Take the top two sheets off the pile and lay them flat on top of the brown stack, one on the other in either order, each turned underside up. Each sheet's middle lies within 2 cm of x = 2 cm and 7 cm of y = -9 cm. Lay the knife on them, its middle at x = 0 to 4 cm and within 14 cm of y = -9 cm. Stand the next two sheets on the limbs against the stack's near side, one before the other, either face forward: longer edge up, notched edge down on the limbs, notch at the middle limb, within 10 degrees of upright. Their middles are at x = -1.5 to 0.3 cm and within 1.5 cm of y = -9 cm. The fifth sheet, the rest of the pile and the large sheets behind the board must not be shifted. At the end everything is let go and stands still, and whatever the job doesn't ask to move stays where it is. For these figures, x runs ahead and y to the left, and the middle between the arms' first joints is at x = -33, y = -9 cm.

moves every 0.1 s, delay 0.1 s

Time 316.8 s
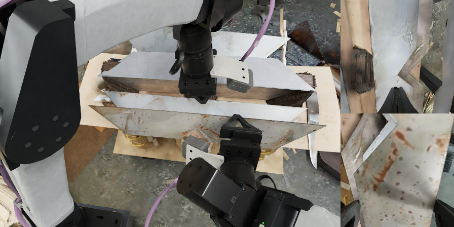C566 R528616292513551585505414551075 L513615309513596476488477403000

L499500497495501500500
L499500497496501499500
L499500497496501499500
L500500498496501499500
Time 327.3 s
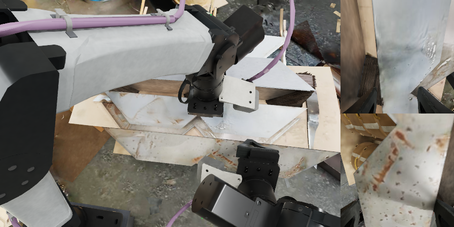C566 R534622279511571570509429570075 L516622309509599508486510401041

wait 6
L499502499
L499505499
L499508499
L499510499
L499509500
L500509500
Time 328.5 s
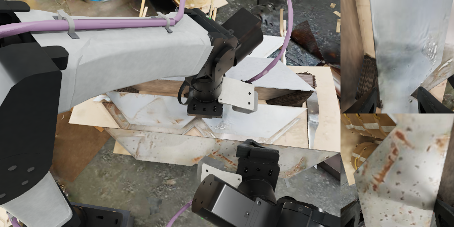C566 R534622279511571570509429570075 L516623309509599509486510402041

L499511500
L499510499
L498510499
L498508499
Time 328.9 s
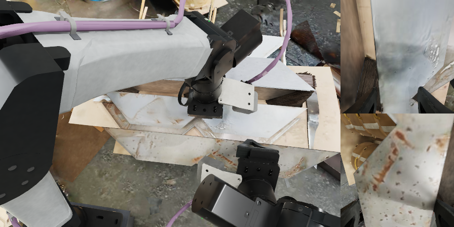C566 R534622279511571570509429570075 L516624310510599510486511402041

L498508498
L498509498
L498509498
L497509498
L497509498
L497509498
L497508498
L497508498
L497508498
L497508498
L497508497
L497507497
L497506497
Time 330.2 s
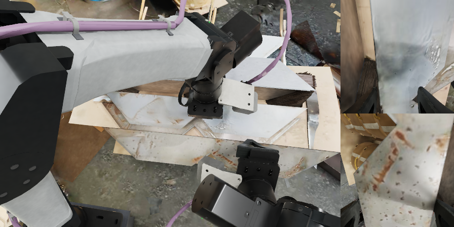C566 R534622279511571570509429570075 L516625310510599509486511402041

L498504497
L498503498
L499502498
L499502499
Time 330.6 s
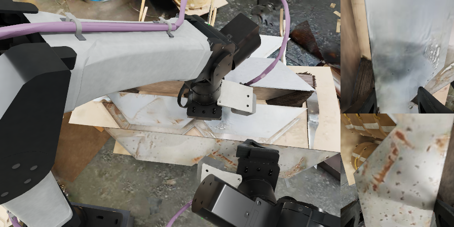C566 R534622279511571570509429570075 L516625309509599509486510402041

L499502499
L499502499
L499502499
L499502498
L499501499
hold
L499501497
L499501495
L499501493
L498500492
L498499490
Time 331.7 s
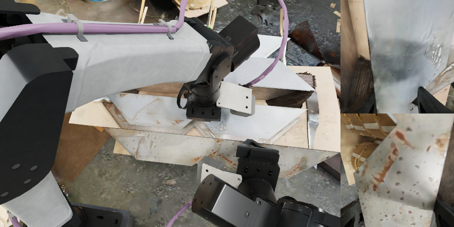C566 R534622279511571570509429570075 L515626309509599509486510402041

L497498488
L496496489
L500492493
L502489496501499497500
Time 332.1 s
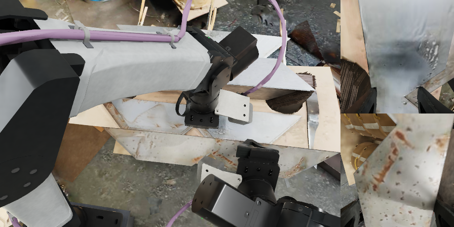C566 R534622279511571570509429570075 L514629305507599507485508401041

L503489499502499497500
L503490499501499497500
L503491500501499497500
L503491500501499497500
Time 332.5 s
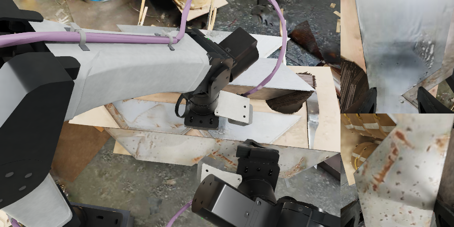C566 R534622279511571570509429570075 L514628305507599507485508401041

L503491499501499497500
L503491500501499498500
L503491500501499497500
L503490500501499497500
L503490500501499497500
L503490500501499497500
L503490500501499497500
L503490500501499497500
L503492499
L502495499
L501499498
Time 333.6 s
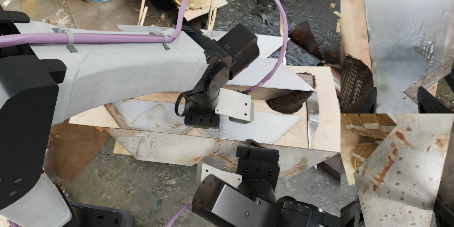C566 R534622279511571570509429570075 L514626305509599509486510402041

L501501498
L501501498
L501501498
L501501498
L501501498
L500501498
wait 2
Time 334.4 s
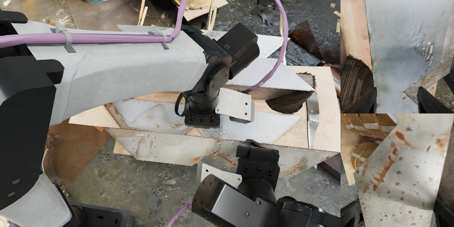C566 R534622279511571570509429570075 L515626305510599509486510401041

L504500500500500501493
L507500502500500501493
L512500506501500500486
L515501511501500500486
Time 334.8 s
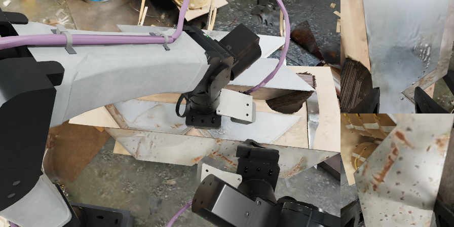C566 R534622279511571570509429570075 L515626305510599509486510401035

L516505514501500500486
L515508514501500501486
L510508510501500501490
L510507510502500501494
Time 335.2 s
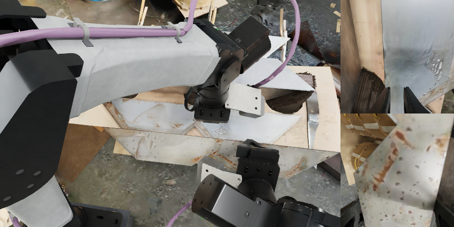C566 R534622279511571570509429570075 L520625308512599510486512402011

L510507511
L511507512
L509507512
L507507511503500501495
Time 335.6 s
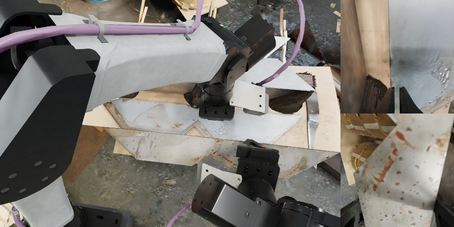C566 R534622279511571570509429570075 L522626310512599510486512402005

L507507511503500501495
L508507512503500501500
L508507511
L507506510
